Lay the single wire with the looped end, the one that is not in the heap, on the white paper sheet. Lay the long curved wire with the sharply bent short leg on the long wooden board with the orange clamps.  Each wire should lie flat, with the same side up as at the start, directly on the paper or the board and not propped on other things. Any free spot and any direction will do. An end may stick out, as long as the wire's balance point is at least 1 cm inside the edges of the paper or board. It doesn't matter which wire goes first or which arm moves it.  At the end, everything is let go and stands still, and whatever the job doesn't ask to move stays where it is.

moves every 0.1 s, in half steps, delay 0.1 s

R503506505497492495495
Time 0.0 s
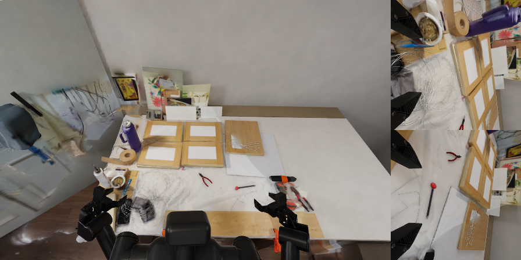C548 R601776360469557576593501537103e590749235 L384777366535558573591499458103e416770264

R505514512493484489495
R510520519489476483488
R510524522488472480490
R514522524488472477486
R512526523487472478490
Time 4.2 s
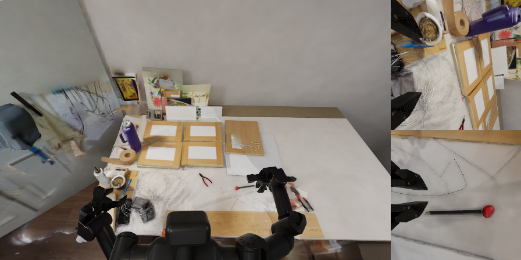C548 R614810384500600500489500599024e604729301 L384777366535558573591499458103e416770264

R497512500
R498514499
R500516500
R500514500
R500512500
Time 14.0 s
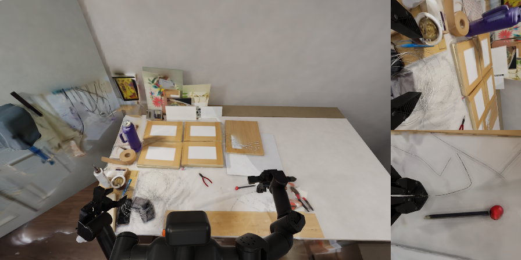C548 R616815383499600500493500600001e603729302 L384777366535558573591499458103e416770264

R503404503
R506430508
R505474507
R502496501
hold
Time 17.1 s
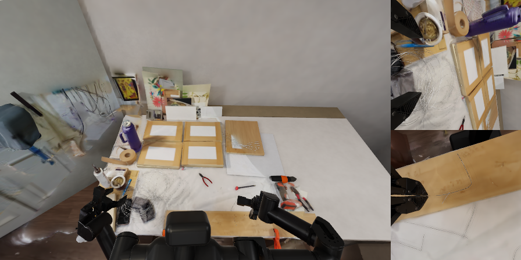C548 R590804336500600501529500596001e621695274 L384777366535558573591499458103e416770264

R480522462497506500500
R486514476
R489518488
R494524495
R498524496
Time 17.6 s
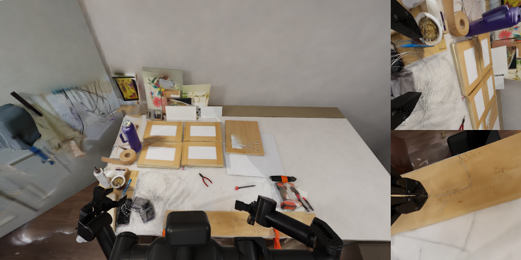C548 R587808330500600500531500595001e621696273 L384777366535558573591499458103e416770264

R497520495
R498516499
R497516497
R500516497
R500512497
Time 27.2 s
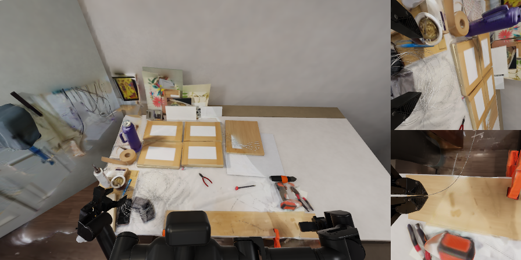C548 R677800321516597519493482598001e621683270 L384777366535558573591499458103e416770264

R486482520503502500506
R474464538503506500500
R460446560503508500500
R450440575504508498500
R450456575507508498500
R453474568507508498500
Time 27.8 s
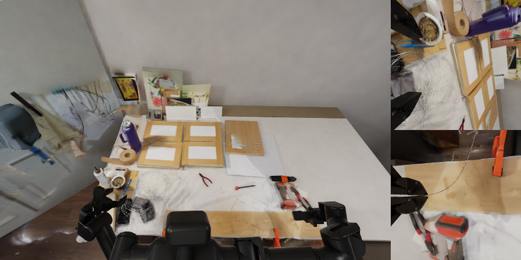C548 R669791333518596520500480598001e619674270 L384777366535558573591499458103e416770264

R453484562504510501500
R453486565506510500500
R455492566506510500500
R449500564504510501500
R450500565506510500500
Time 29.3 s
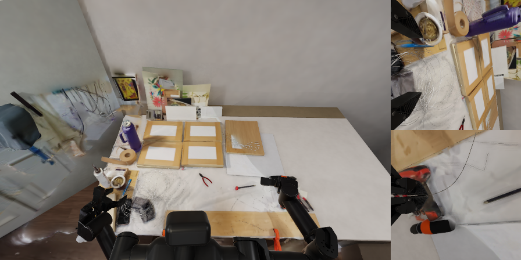C548 R640788374528593522525470592001e619712276 L384777366535558573591499458103e416770264

R450496573510510501500
R452500567507508501500
R455506564504508501500
R456512562504508501500
R456514562504508501500
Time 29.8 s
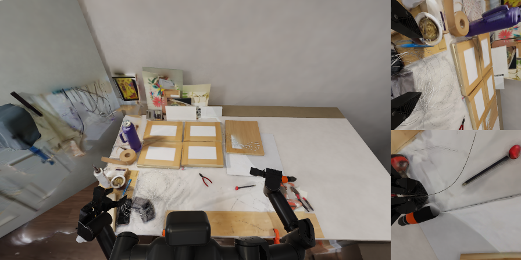C548 R629790389530592524533466588001e610728289 L384777366535558573591499458103e416770264

R457516561504508501500
R456516562504510501500
R456518559504510501500
R454518561503508500500
R459516562504508498500
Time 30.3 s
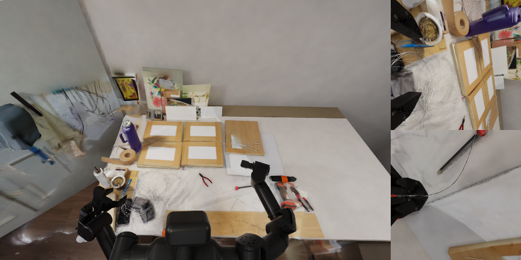C548 R618795404532591524540463584001e598735305 L384777366535558573591499458103e416770264

R457516561506508500500
R458518559506508500500
R460520560504510498500
R462518557503510500500
R476508535503506500500
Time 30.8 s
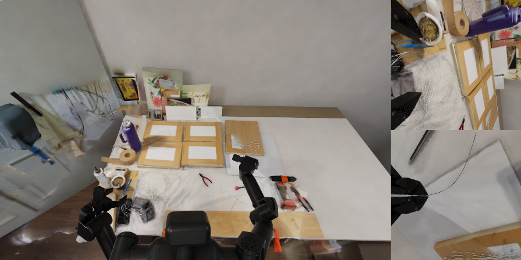C548 R608801419535590525546460579001e582735319 L384777366535558573591499458103e416770264

R489514525
R499524526
R492526525499504502500
R496510515
R501508508
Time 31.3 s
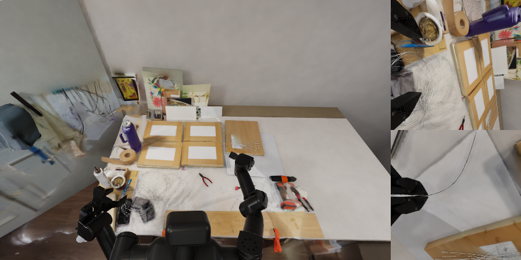C548 R606806425536590525548459578001e571732328 L384777366535558573591499458103e416770264

R510514506
R507516504
R506510505
R505508504
R505508504e481484513
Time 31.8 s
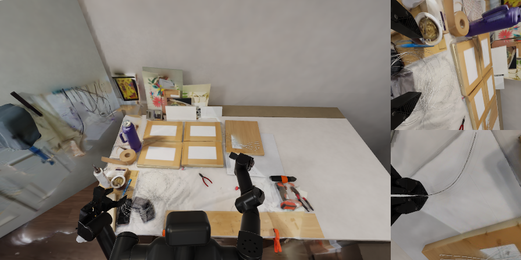C548 R607809427536590525549459577001e565727332 L384777366535558573591499458103e416770264

R505508504
R507500504e483482511
R503504503
R502504501500500500523
R502502501498500499523
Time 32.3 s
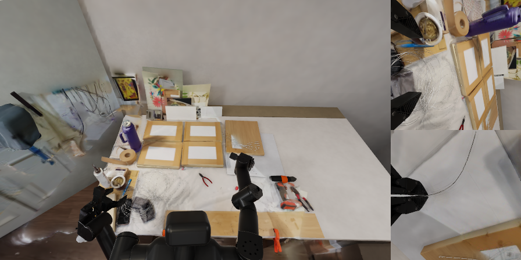C548 R607811427535590525549459577003e560723335 L384777366535558573591499458103e416770264

R502498501498500499518
R500498503500500500507
hold
hold
hold
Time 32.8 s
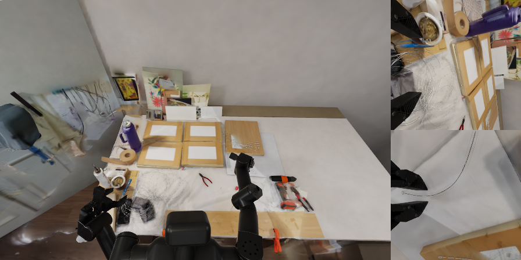C548 R607811427536590526548459577023e558721335 L384777366535558573591499458103e416770264

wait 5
R491474492
R482450485
R464416465502500501518e381344536
R467402449502500501518e436312517
R476412425499502502532
R458428426502504510524
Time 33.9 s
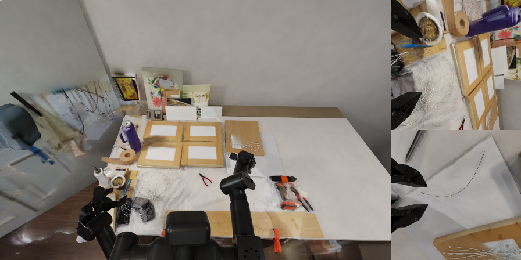C548 R606797418538589525546458578040e543695341 L384777366535558573591499458103e416770264

R468458457502502507516
R482482487500500506506
R493498499
hold
hold
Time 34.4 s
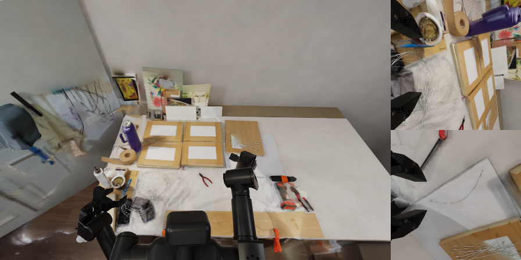C548 R601790411535590526548459577059e545676339 L384777366535558573591499458103e416770264

hold
hold
hold
hold
hold
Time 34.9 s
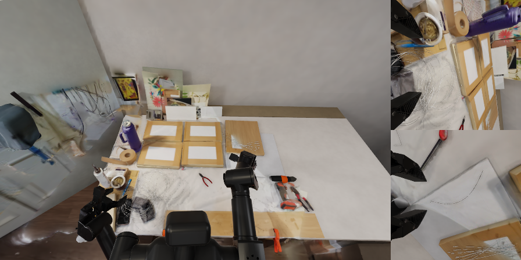C548 R601790411535590526548459577059e545676338 L384777366535558573591499458103e416770264

hold
hold
hold
hold
hold
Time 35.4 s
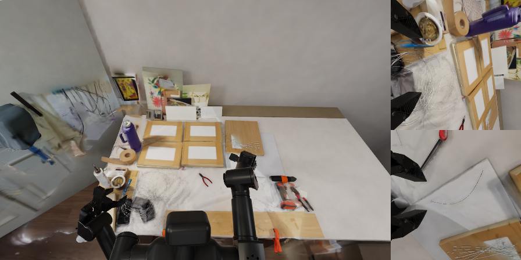C548 R601790411535590526548459577059e545676338 L384777366535558573591499458103e416770264

hold
hold
hold
hold
hold
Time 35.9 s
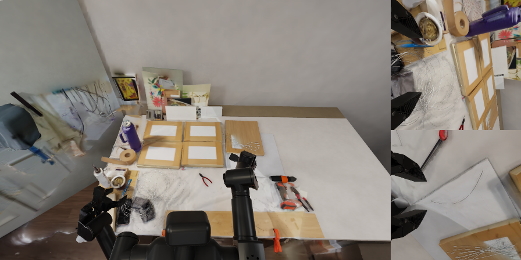C548 R601790411535590526548459577059e545676338 L384777366535558573591499458103e416770264

done
